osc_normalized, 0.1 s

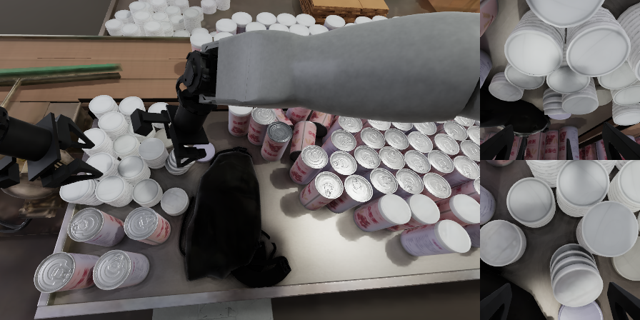R 521 45 106, -16 43 -89, 95 31 -2, 81. L 482 205 146, 15 -39 -91, 92 39 -1, 76. Camera 259 -60 550, 45 -9 -89, -8 -100 6

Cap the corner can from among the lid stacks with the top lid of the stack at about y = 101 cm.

[0.004, -0.027, -0.046, -0.013, 0.013, 0.019, -0.83, 0.020, -0.001, -0.020, -0.011, -0.003, -0.042, -0.71]
